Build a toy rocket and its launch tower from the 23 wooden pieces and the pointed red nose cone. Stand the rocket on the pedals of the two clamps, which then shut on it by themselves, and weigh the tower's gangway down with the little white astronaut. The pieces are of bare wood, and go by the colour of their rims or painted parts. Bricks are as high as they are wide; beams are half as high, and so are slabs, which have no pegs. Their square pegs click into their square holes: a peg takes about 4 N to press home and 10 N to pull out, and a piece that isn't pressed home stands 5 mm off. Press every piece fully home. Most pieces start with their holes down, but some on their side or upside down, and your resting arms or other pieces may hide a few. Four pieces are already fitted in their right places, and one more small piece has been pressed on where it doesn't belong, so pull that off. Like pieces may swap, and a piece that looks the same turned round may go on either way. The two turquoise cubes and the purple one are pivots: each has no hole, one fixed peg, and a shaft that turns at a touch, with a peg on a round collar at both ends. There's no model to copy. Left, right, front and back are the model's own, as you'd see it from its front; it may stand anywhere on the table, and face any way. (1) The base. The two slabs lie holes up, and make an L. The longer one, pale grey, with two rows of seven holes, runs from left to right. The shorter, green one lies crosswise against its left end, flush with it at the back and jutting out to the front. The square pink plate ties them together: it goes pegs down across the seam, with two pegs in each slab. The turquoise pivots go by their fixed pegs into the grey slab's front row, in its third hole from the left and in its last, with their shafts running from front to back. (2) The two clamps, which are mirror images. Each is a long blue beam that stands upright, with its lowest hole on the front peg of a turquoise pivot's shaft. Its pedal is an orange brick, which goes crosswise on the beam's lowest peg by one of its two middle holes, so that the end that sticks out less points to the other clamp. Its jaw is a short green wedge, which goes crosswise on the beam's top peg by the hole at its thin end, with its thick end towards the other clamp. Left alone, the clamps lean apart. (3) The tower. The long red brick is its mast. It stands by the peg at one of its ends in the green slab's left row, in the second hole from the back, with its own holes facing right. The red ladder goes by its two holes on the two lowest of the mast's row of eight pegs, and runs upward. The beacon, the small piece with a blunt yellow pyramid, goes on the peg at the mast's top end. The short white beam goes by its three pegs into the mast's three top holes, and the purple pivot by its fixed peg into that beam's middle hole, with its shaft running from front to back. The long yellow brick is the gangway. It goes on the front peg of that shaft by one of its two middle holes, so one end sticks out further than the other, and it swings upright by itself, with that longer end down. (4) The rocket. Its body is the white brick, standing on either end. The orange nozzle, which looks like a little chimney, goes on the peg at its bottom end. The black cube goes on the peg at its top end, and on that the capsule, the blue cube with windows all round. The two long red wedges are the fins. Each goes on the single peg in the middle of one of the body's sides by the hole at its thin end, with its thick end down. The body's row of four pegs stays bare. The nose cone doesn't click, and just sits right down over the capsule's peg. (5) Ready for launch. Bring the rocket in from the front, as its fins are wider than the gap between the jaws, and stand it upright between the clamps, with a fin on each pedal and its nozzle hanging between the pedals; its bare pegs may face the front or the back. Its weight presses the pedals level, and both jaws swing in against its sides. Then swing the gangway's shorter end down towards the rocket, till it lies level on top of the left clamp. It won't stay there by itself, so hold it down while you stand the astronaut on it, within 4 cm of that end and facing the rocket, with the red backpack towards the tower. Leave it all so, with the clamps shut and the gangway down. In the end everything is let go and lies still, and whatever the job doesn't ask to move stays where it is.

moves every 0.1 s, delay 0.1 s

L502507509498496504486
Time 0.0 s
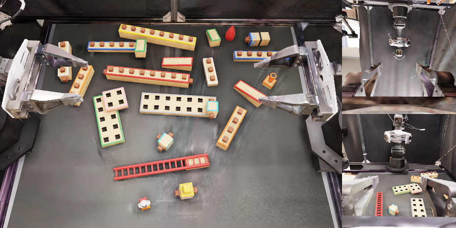C566 R538605315400505502498501400069 L460604314600505498502506600068

L505513518496493507486
L507523531494487513491
L508528541492483516500
L504535549489479520500
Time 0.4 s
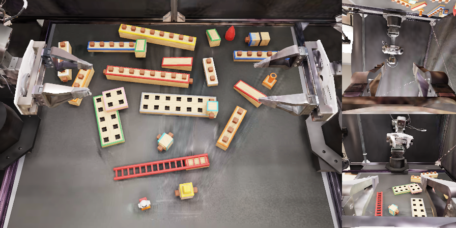C566 R538605315400505502498501400069 L461612321598517506492511599054

L500541554487479523500
L499525538491485516500
L501508518497490507500
L498511517497490509500
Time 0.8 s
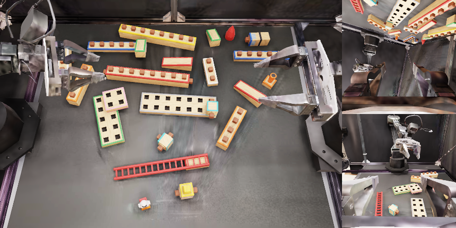C566 R538605315400505502498501400069 L461625336589541521468520593054

L498511518499489509500
L493523531498484516500
L485532537494481522500
L478541540489478526500
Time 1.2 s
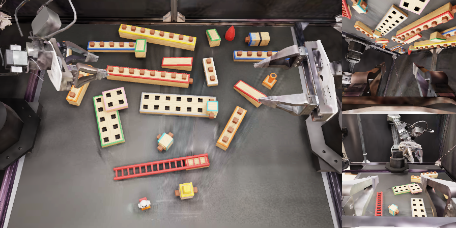C566 R538605315400505502498501400069 L458633343576557531450522584054

L471542535484476525500
L468541528481476524500
L465538518479477524500
L464536512478478523500
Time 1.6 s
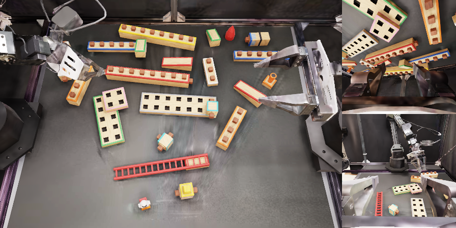C566 R538605315400505502498501400069 L447651353543584533423515562054

L467529505478480520500
L470524500479481518500
L476516497482484514500
L481511496484487512500
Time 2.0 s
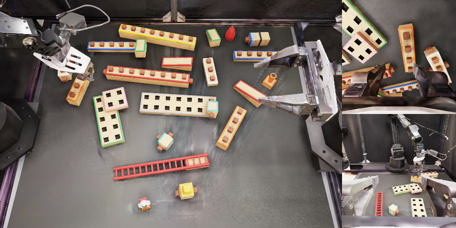C566 R538605315400505502498501400069 L435663353512598515408505539054

L487506497488490509500
L491503498490492506500
L496500500495496503500
L500497503
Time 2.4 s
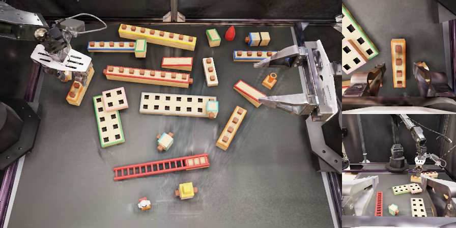C566 R538605315400505502498501400069 L429667351499600500404499528054

L503496504
L503495504
L503495504
L503495504
L502496503
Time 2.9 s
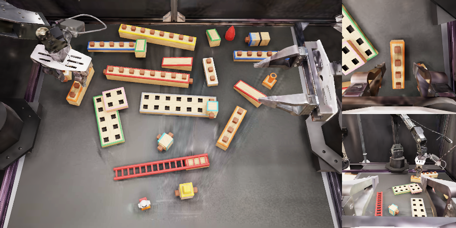C566 R538605315400505502498501400069 L429667351498600499404498527054

L501497503
L501497503
L501498502
hold
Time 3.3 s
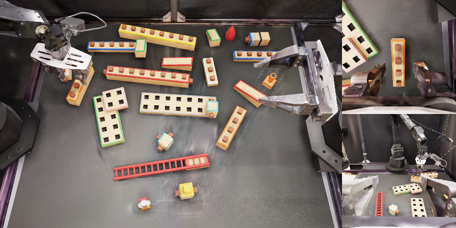C566 R538605315400505502498501400069 L429666352499600499404499527054

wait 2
L500509500
L500516500
L498520499499499500500
L496520497
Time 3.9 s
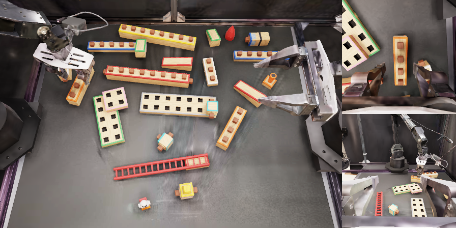C566 R538605315400505502498501400069 L431668353501600501404501527054

L494518496
L495516495
L494515494
L494515494
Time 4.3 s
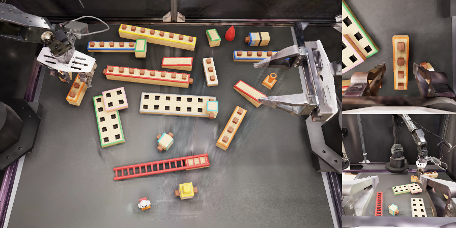C566 R538605315400505502498501400069 L431672353501600501404501526054

L494515494
L494514494498500502500
L494511494
L494508494
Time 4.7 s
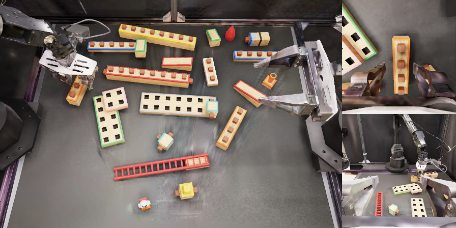C566 R538605315400505502498501400069 L431675353502600501404501526054

L494506495
L493506495
L493506494498500502500
L495504496
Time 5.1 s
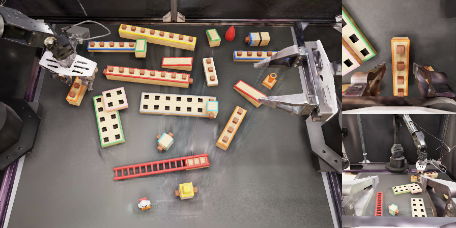C566 R538605315400505502498501400069 L430676353501600500404501527054

L498502497
hold
hold
hold
L500500500500500501460
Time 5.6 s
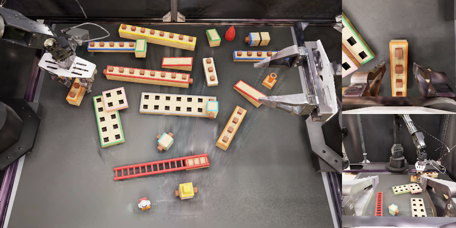C566 R538605315400505502498501400069 L430677352500600499404500526054

L500500500500500501460
L501500501500500500460
L501500500500500500470
L501500501500500500470
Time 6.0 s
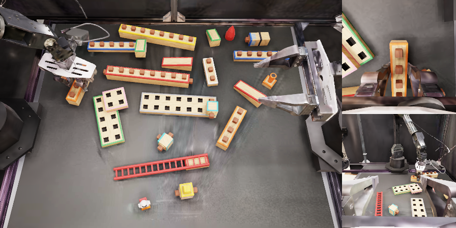C566 R538605315400505502498501400069 L429677352500600499404500527031

L500500500500500500470
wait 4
L502489503
L504478506
L509466521501496499490
L514459534501494499490
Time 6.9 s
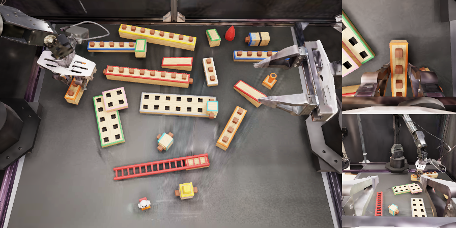C566 R538605315400505502498501400069 L430673352498600498403499526031

L515465554501490499490
L516473567501488498490
L510485571501488499490
L507491569501489499490
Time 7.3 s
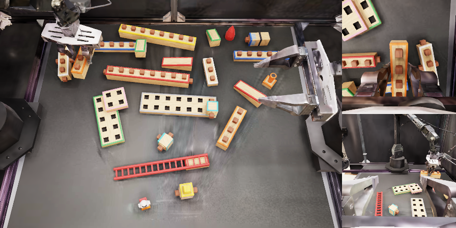C566 R538605315400505502498501400069 L435663370498600498401499515031

L503501557501491499490
L500509548502492499490
L500514533502495499490
L500514523502497498490
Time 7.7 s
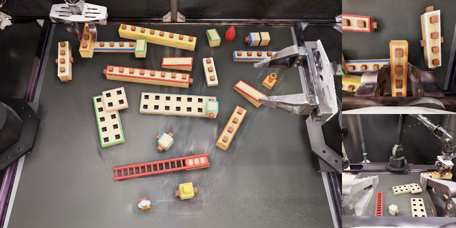C566 R538605315400505502498501400069 L435666388498600497400498503031

L501506514
L502499510
L502495508
L502495505
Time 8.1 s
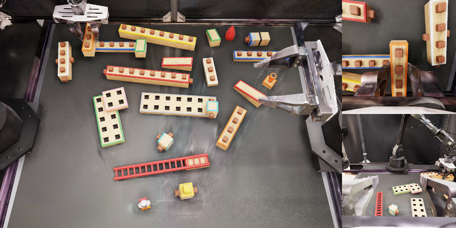C566 R538605315400505502498501400069 L435670391499600497400499502031

L502495505
L502495505
L502495504
L501496504
L501496502
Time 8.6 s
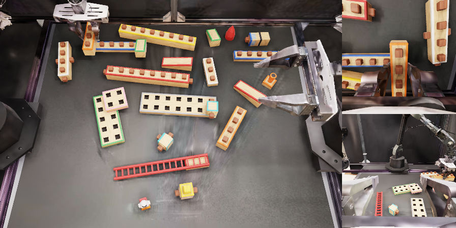C566 R538605315400505502498501400069 L435669392499600498400500502031

L501497501
L500497501
L500498501
L500497501
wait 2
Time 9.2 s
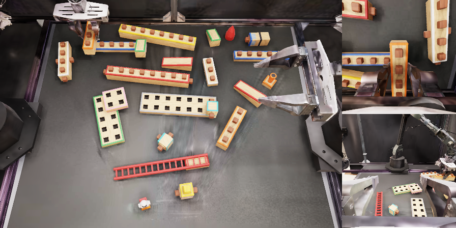C566 R538605315400505502498501400069 L436669392500600498400500502031

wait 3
L498500500
L497500500
L497500499
L498500499
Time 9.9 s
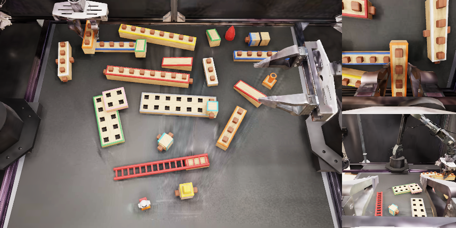C566 R538605315400505502498501400069 L435668393500600499400500502031

L499501498
L498501498
L499503498
L499503499
L499504498
L499504498
L498505498
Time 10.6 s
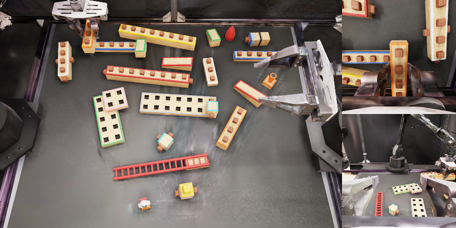C566 R538605315400505502498501400069 L435668393501600499400501502031

L498505497
L498506497
L499506497
L498506496
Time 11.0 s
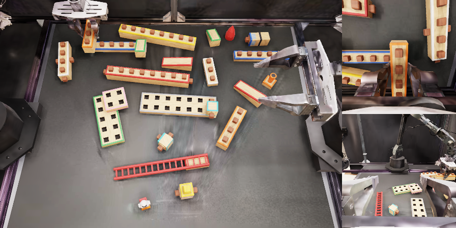C566 R538605315400505502498501400069 L435668393501600500400501502031

L498507497
L498507496
L498507497
L498507497
L498506497
L498507497
L498507497
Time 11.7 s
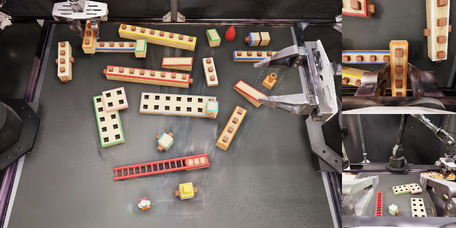C566 R538605315400505502498501400069 L435669393501600500400501502031

L499506498
L499504499
L499502499
L499503500
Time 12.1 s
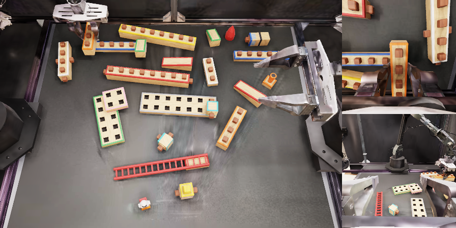C566 R538605315400505502498501400069 L435670393500600499400500502031

L500503500
L500503500
L500502499
hold
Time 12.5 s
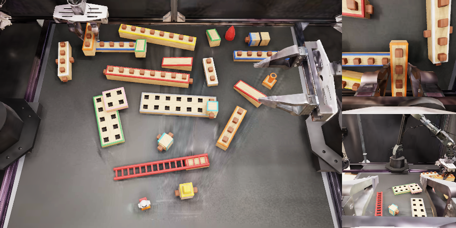C566 R538605315400505502498501400069 L435671393500600499400500502031

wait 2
L499502499500499501490
L500503499
L499505498499499502490
L499506497
L498508496
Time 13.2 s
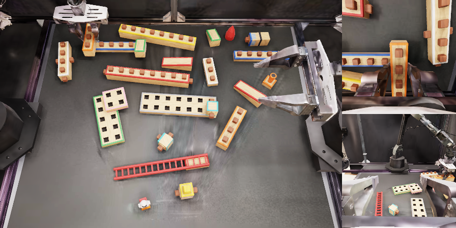C566 R538605315400505502498501400069 L434672393500600499400500501031

L498508496
L498508495498500501490
L498508495
L500500500500500500490
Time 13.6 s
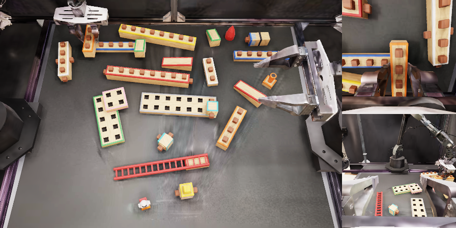C566 R538605315400505502498501400069 L434673393499600499400499501031

hold
L500500500
L500498500
hold
hold
L500498501
L501498501
L501497501
L501497501
L501498501
L501498502
L501498502
L501498502
L501498501
L501498501
hold
hold
L501498502
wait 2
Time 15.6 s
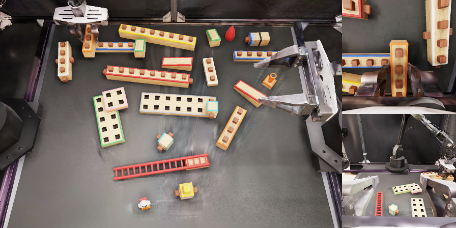C566 R538605315400505502498501400069 L434672392499600498400499501031

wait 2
R497506503495501496478 L500500500501500499519
R493511505490503493478 L500500500501500500519
R489518509484505488488 L500500500500500500517
R487522513479508485500 L499501498
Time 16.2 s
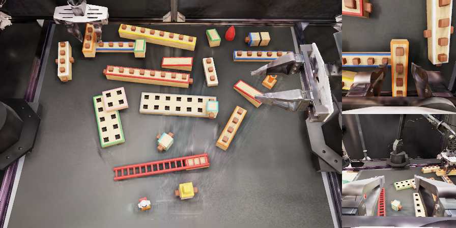C566 R537609315401512502497493400048 L434672393500600499400500501048

R486529515474511482500 L499490498
R487532516472514480500 L500479499
R489535515470516480500 L506465494501504499500
R491536514471519479500 L512456488502507499500
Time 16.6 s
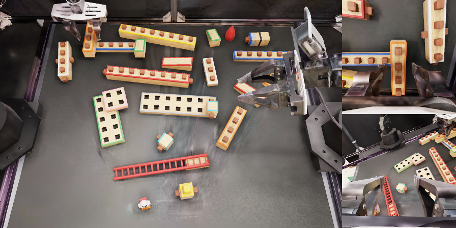C566 R533620319407536507479464409047 L434668392499600498400499501049

R493535512473520479500 L523453473503516498500
R495536512477521479500 L531454460504523497500
R499535511479521479500 L531457450504527497500
R501534508479521479500 L527460444504528497500
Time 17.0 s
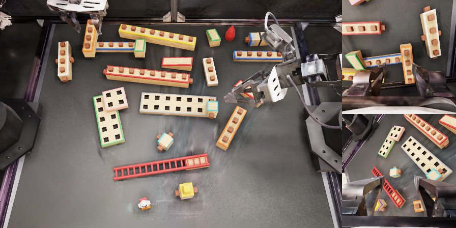C566 R531635324423563512445444438047 L441651383503600503402502519049

R504533506478523480500 L519464440504528498500
R506533506478526480500 L514465438504529498500
R509531506480527480500 L508466437504530498500
R511530505482528479500 L504468436504530498500
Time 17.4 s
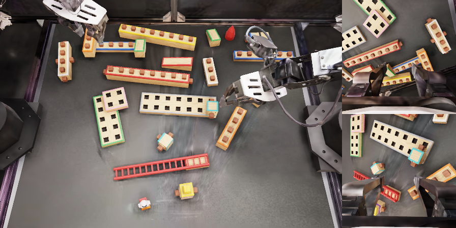C566 R534649324449585511415452479047 L448634360511599508417505556049

R513528503483529479500 L497471436504531498500
R515526502485529479500 L491473435504532498500
R515521501487528480500 L484477436504533497500
R516519500489527481500 L479479437504534497500
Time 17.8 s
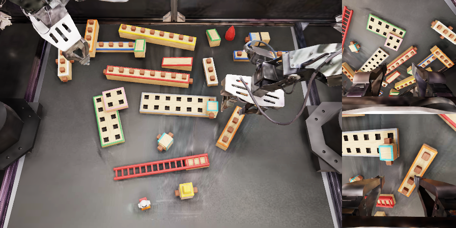C566 R538659324474596507405473515047 L447622340519598508441505580049

R514514500492524484500 L474484443504532498500
R512511499494520485500 L471487448504531498500
R509507500496515489500 L472492459504527499500
R508505500497512491500 L474496466503524499500
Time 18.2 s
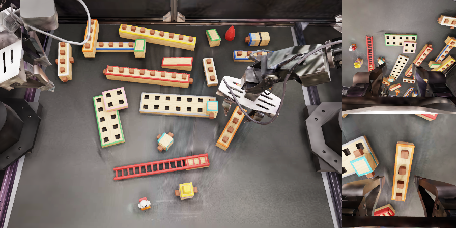C566 R543665323495600501410495543047 L437614321529596504476503597049

R505500502499507495500 L479500476503519500500
R502497503500504498500 L483503482503515501500
R501496503 L491506489502509503500
R500496503 L497507495501505504500
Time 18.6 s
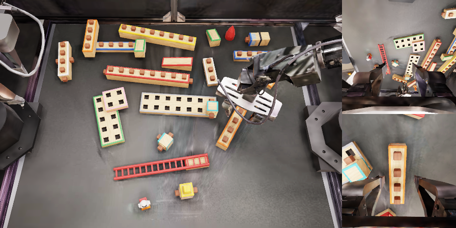C566 R544666323502600500413502550047 L429610313534594500497501600049

R500496503 L501508499501502504500
R500497503 L502508499501501504500
R501497502 L503508499501500504500
R501497501 L502508499501500504500
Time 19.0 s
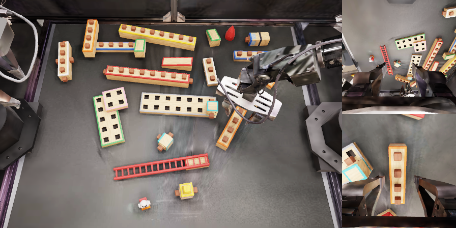C566 R544666323502600500414502551047 L428610312534594500500500600049

R500497501 L502507498500501503500
R500498501 L502505499
R499497501 L501502499
R499498501
